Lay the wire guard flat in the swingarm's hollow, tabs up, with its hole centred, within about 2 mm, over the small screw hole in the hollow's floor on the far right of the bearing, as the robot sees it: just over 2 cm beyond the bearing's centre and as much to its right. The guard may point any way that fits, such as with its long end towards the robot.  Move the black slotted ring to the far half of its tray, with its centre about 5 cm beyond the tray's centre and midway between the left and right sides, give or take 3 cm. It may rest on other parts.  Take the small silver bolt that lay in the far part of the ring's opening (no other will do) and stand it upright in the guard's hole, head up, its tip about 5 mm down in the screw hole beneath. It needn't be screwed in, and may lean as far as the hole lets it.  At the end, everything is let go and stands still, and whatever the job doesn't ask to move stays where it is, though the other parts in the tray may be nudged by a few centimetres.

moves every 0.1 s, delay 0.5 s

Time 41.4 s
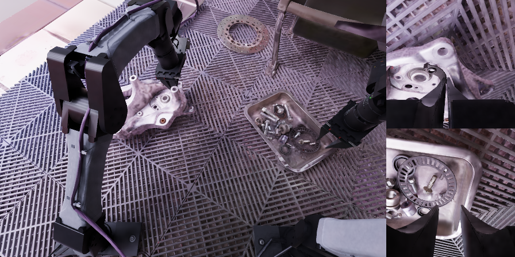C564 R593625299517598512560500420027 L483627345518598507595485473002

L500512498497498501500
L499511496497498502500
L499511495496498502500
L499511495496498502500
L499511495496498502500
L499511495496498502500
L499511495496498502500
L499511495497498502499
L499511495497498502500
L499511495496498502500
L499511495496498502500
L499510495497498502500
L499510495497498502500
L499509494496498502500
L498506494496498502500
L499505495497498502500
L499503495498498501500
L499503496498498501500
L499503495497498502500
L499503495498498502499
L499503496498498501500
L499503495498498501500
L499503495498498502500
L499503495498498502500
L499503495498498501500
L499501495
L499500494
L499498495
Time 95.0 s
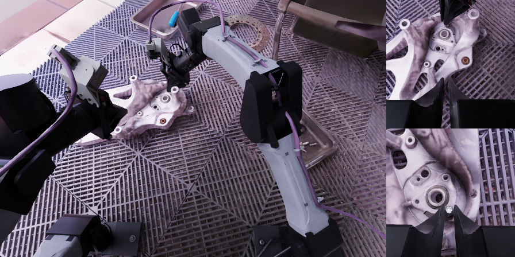C564 R477627348424564489491507599011 L457593309541541581589500455005

R502497502
R501497501
R501497501
R501497501
R501497501
R501497501
R501497501
R500497500
R499497500
R499497499
R498496500
R498497500
R498497500
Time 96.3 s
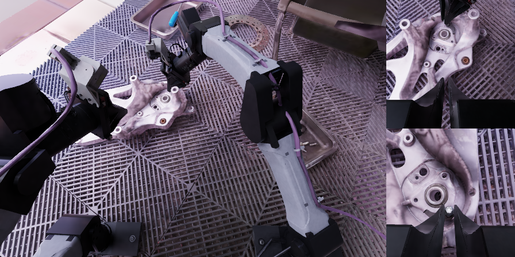C564 R477628348425565490492506599011 L457593309541541581589500455005

R498497501
R498498500
R498499501
R499500501
R499501500
R499502500
R499503500499500500490
R499503500
R499503500
R498502502
R498502501
R498502502
R498503501
R497503501
R497503501
R498503501
R498503500
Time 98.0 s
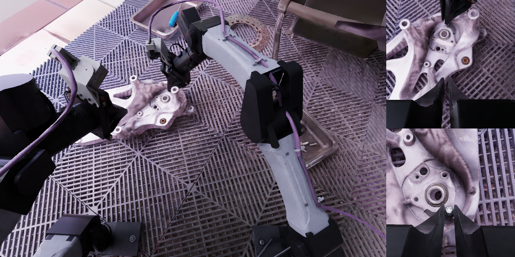C564 R478627348425566490492506599011 L457593309541541581589500455005

R499503499
R499502499
R499502499
R499502499
R499502499
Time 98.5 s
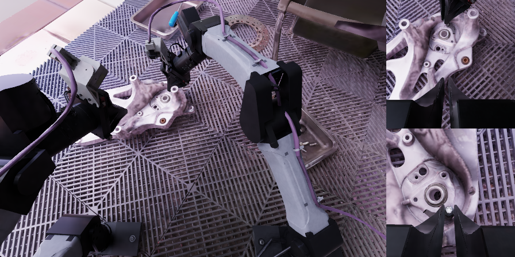C564 R477627349425566490492506600011 L457593309541541581589500455005

R499502499
R500502499
R500502499
R500502499
R500502499
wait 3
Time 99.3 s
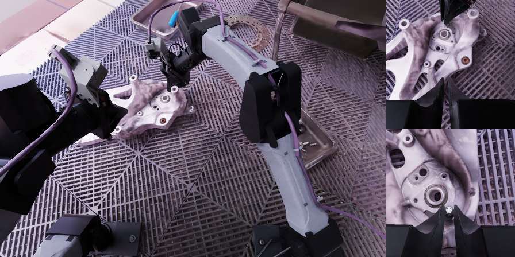C564 R477628348425565490492507599011 L457593309541541581589500455005

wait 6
R501499500500500500514
hold
hold
R503501502501500499492
R504501503501501498491
R504501502501501499494
R502499501
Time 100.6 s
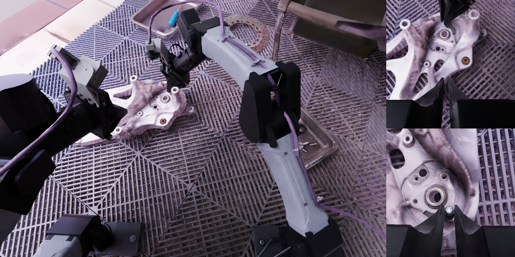C564 R476628348424564488491508599022 L457593309541541581589500455005

R502499501
R502498501
R501498501
R501498501
R501498501
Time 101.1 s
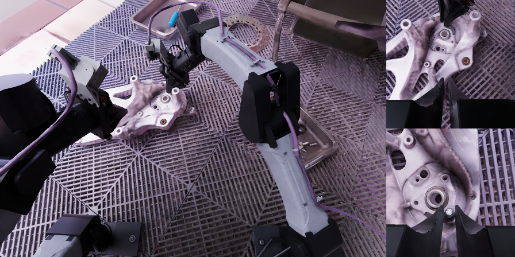C564 R476629348424564488491508599014 L457593309541541581589500455005

R501498501
R501498500
R501498500
R501498500
R500498500
R500498500
R500498500
R500498500
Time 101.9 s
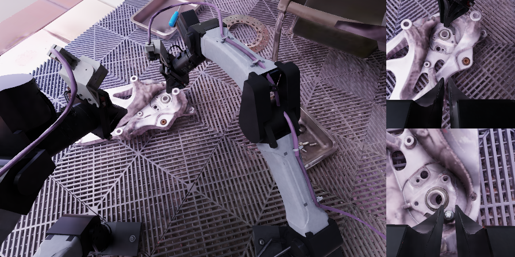C564 R476629348424564489491507599014 L457593309541541581589500455005

R501498500
R500498500
R500498500
R500498500
R500498500
R500498500
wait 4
R500498500500499500505
R500497500500499500505
R499492502
R498488502
R497485503
R495483505502499503500
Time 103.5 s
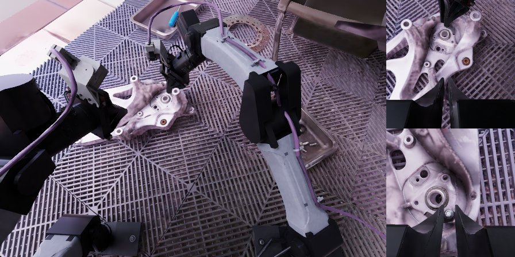C564 R477628348425565489491507599016 L457593309541541581589500455005

R499478506502499504500
R502476506502499505500
R510477507502500505500
R517476507502501506500
R530469505503505508500
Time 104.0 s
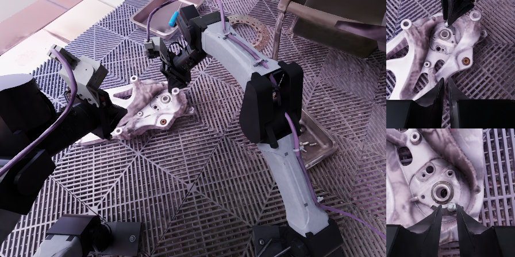C564 R479624346427568489492509599018 L457593309541541581589500455005

R539459501505509511500
R534453500506508512500
R523455498504506512500
R510469497502503511500
R504482496500502509500
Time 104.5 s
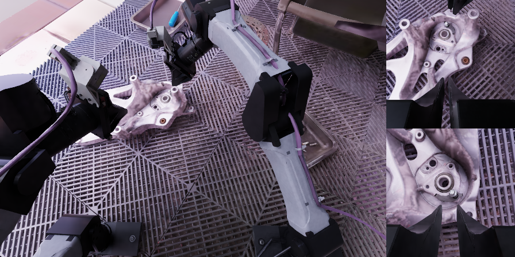C564 R486619347428568490496510599018 L457593309541541581589500455005

R501485496499501508500
R501482498500501508500
R502478501502501509500
R501477501502501509500
R501477500502501509500
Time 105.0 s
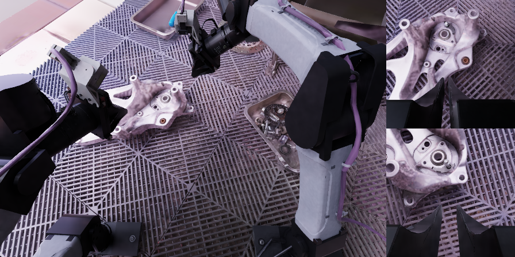C564 R499609347424564503506502600018 L457593309541541581589500455005

R499479500502501508500
R497481500501500508500
R495483501501500507500
R494484501501499507500
R494484501501499507500
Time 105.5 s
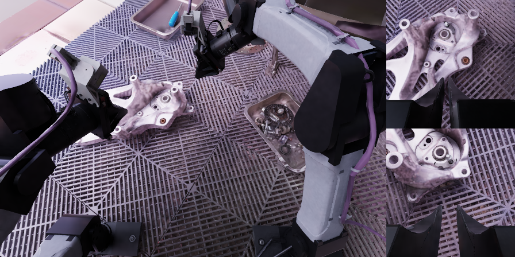C564 R502607347423563505508502600018 L457593309541541581589500455005

R494484501501499507500
R495485501501499506500
R496487501501499505500
R497491502502500503500
R498493502
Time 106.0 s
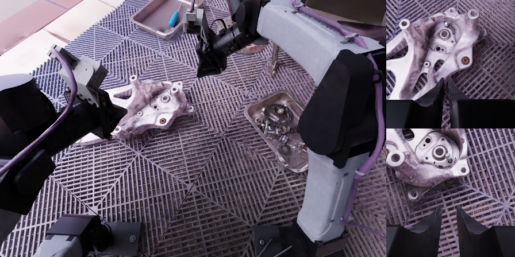C564 R502606347422562506509502600018 L457593309541541581589500455005

R500496501
hold
R500502500
R501503501
R501503501
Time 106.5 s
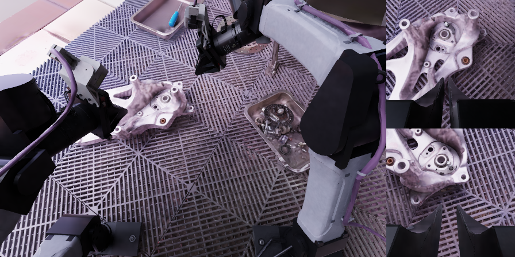C564 R501602347418557506509502600018 L457593309541541581589500455005

R501503501
R501503501
R501503501
R501503501
R501502501
R501503500
R500503500
R500502500
R501503500
R500502500
R500502500
R511502496 L507503513494496500511
R521502492 L514506525488491499511
R530501488 L518505536484486498517
R532495486 L516502540483482498511
R529491484502497502500 L515498541484479498517
R527490484503496503500 L516498541484479498511
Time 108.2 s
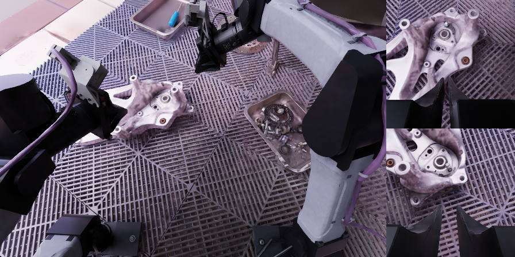C564 R501602347419558507509502600018 L458594309541541581589500455009

R526492484503496503500 L517500540484479498517
R526494483502496503500 L517500540484479498511
R515494487502496503500 L519500540485480498517
R505494492503495503500 L520500541485480497511
R497494493503496503500 L520504539485481497517
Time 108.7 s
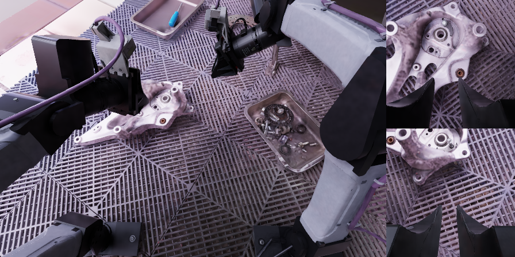C564 R517604343420560508513504599018 L467599324528565570596488473039

R495494493502496503500 L520507538485481497512
R495494494501497503500 L519513534485481498508
R495493495501497503500 L519518532485482498500
R496494495501498502500 L517524528485482498500
R497495496 L515526524486483498500
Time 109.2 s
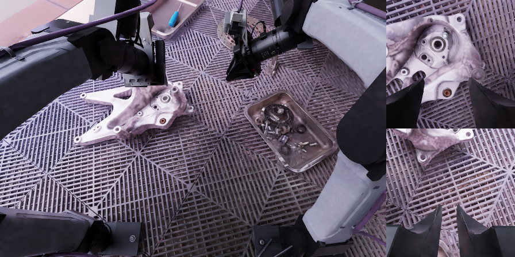C564 R523604341420560508511503599018 L475602338514583555599484499066

R498498497 L512521517490487498500
L510518514493489498500
R500503499 L508514511494491498500
R500503500 L508514509494493499500
R500502500 L507515507494494499500
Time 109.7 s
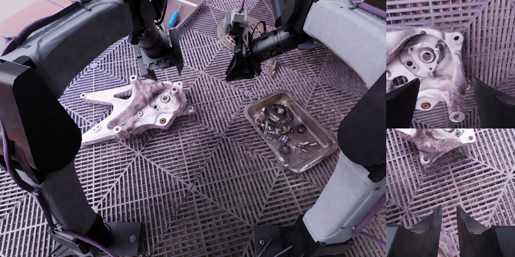C564 R522602340419558507509501600018 L480610347506593536596485522070

R501502500 L506512505496496499500
R501502501 L505510503498497499500
R501502501 L505509501
L504511501
L504515500
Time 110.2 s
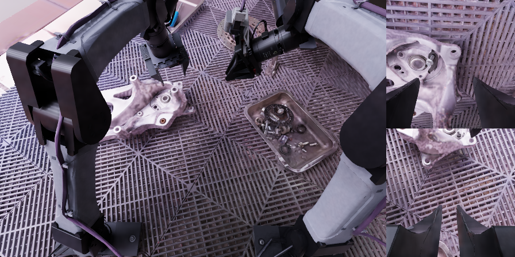C564 R522602339418557507509501600018 L482616351503596528593487534070

L503518497
L502517495497500501500
L502514495497500501500
L502511495497500501500
L502510495497500500500
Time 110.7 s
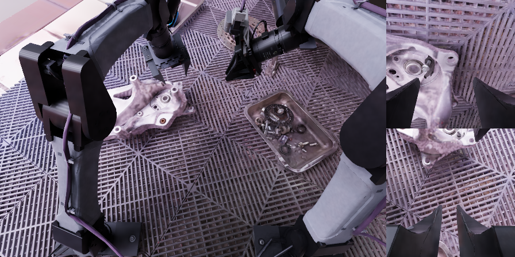C564 R522602339418557507509501600018 L483618353503596529592486536070

L502510496
L502510495
L502508496
L501507497
L501505499
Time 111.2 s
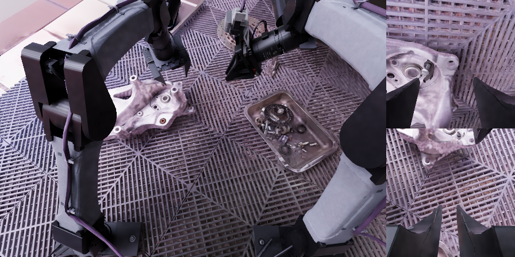C564 R522602339418557507509501600018 L483620353503596529592486536070

L500504499
L500503500
hold
hold
hold
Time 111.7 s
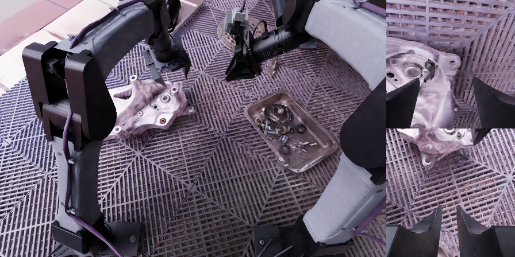C564 R522602339418557507509501600018 L483621352503596527592487536070

hold
hold
hold
hold
L501501499499500500500
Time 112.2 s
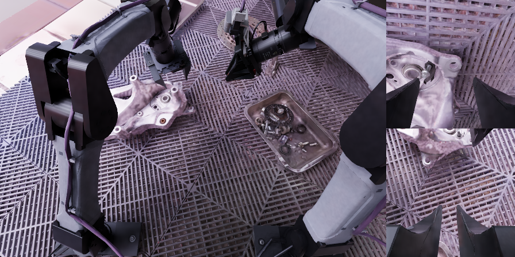C564 R522602339418557507509501600018 L483622352503597526592487536070

L501504498
L501505498498500500500
L501506497
L501508496497501500500
L501507496497501500500
L500509496497501500500
L500509496497501501500
L500507497
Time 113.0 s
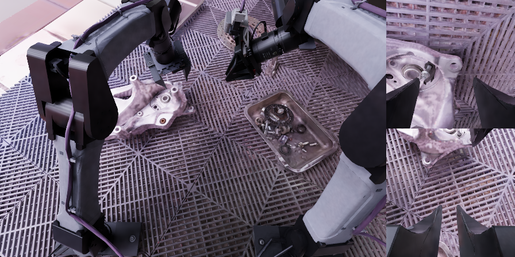C564 R522602339418558507509502600018 L483623351503597525592488537070

L499508497497500501500
L499508497497500501500
L500506498
L500502499
hold
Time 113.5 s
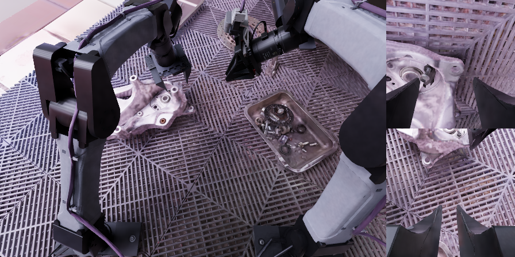C564 R522602339418558507509501600018 L483626351503597522592488537070

hold
hold
hold
hold
hold
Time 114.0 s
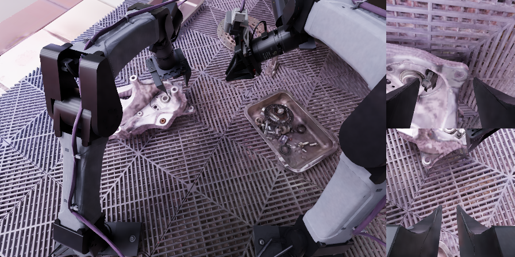C564 R522602339418558507509501600018 L483629350502598520592490537070

L501498500
L502498501501501499500
L503498502
L504498503501501498500
L505498504502501497500
L505497504502501497500
L505497504502501497500
L504497503
L504497504502501498500
L505497505502501497500
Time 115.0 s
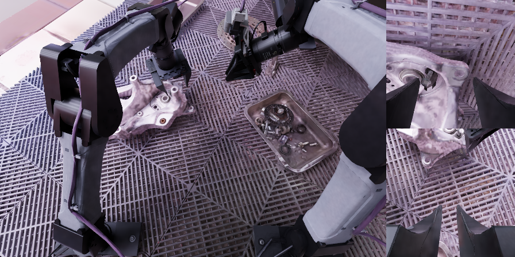C564 R522602339418558507509501600018 L484629350503598519592490537070

L504497505502500498500
L503497504
L502498504
L502498504
L502498504
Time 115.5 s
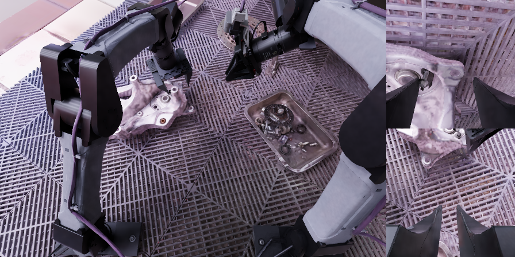C564 R522602339418558507509501600018 L485628350506598519592487536070

L501498503
L501498502
L501498502
L501498502
L501498501
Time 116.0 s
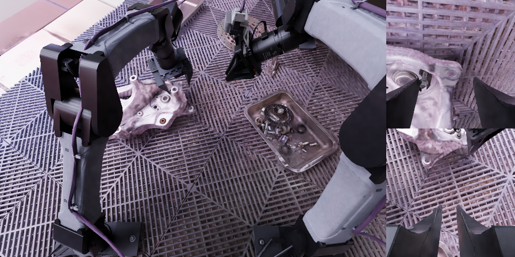C564 R522602339418558507509501600018 L485628350507598520592486536070

L501498501
hold
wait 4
L501499501500501499500
L502499501
hold
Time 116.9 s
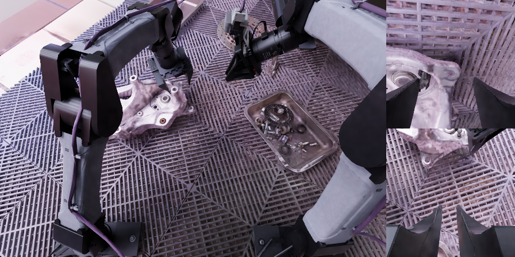C564 R522602339418558507509501600018 L486628351507597521592485536070

L500503499
L499504498
L498504497
L497504497499500502500
L496505497
L494505496499500503500
L494505496498499503500
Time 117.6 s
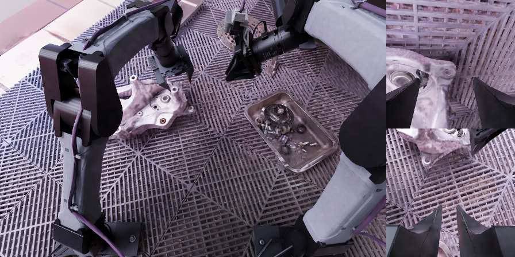C564 R522602339418558507509501600018 L486627352508597522592484536070

L493505495498499504500
L492505495498499504500
L492505496498499504500
L493505496499500504500
L493504497499500504500
L493505497499500504500
L493504497499499504500
L494504497499500503500
L496504497
L497504496
L498503497
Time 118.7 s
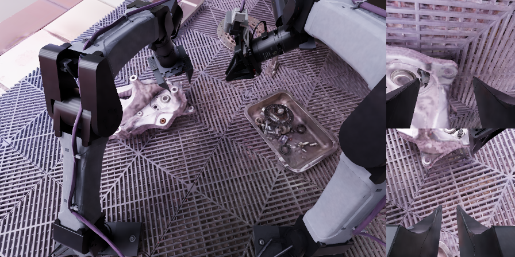C564 R522602339418558507509501600018 L486627351507597522592485536070

L499501498
hold
hold
L499491500
L498482500
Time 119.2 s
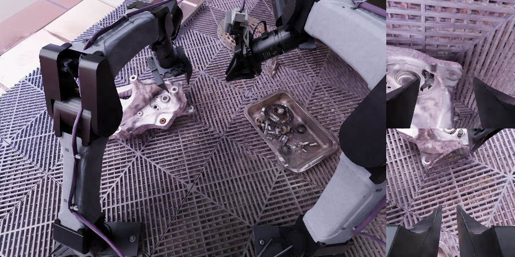C564 R522602339418558507509501600018 L484628351505598521592488537070

L496460500
L495440505505500499500
L495439503511503504500
L494447502516506509500
L489453494517508515500
L490450487518510517500
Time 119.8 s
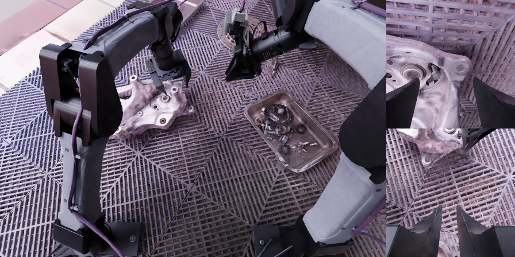C564 R522602339418558507509501600018 L483623346502599515593492536070

L492460492515507512500
L492472499510503507500
L493485503506500504500
L495491503504500502500
L496491502503500501500
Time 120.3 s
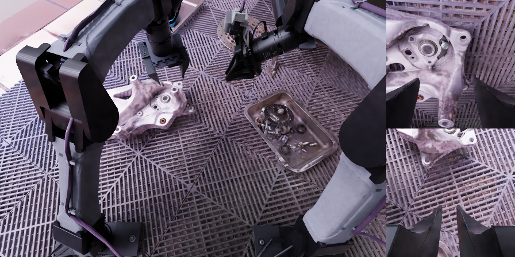C564 R522602339418558507509501600018 L480607344491595528596501527070

L497492502
L499492502
L500492501
L500492501
L500493501
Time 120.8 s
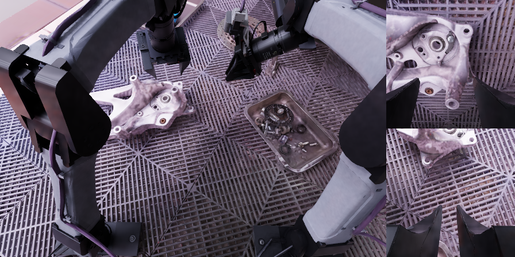C564 R522602339418558507509501600018 L479604343487593533597505525070

L500495501
L500497501
hold
hold
hold
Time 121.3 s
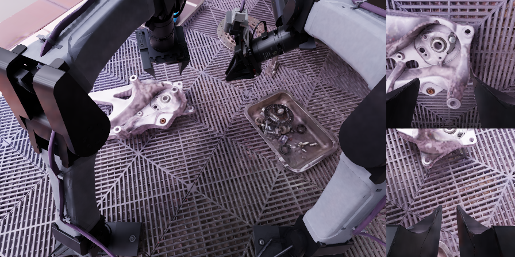C564 R522602339418558507509501600018 L479602343487593534597504525070

hold
hold
hold
hold
hold
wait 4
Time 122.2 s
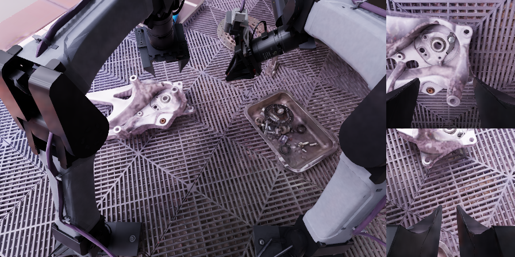C564 R522602339418558507509501600018 L479601344487593535597504525070

done
